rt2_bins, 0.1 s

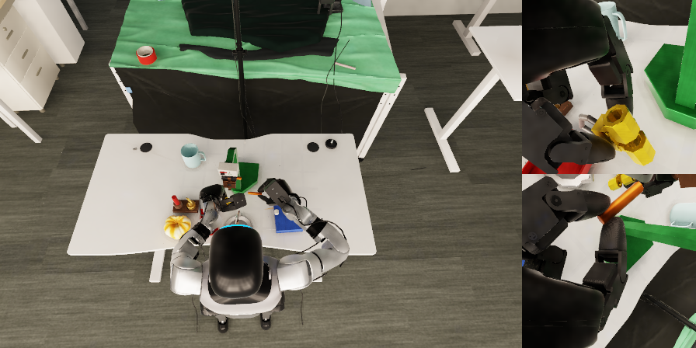R 311 -65 204, 8 86 -50, 100 -9 0, 9, tips 4 76 128, 3 92 123, -44 44 62. L 346 79 67, -3 -14 -99, -100 3 2, 17, tips 17 -70 128, 17 -90 131, -33 -36 59. Camera -162 -46 1157, 50 -2 -86, -5 -100 0

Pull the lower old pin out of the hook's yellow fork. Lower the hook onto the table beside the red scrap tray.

0 128 128 128 128 128 128 255 128 128 128 128 128 128 128 128 128 130 129 123 135 128 129 255 128 128 128 128 128 128 128 128 128
